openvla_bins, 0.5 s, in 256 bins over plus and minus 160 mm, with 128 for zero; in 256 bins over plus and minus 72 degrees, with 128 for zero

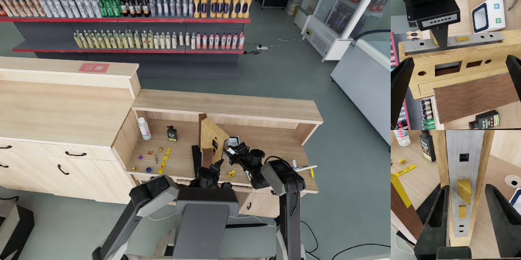R 171 99 931, -58 -48 66, 81 -45 38, 34. L 120 182 849, 61 -36 70, -13 83 54, 89. Camera 1013, 0 -65 -76

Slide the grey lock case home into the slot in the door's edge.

129 139 136 128 128 128 80 128 128 128 128 128 128 216
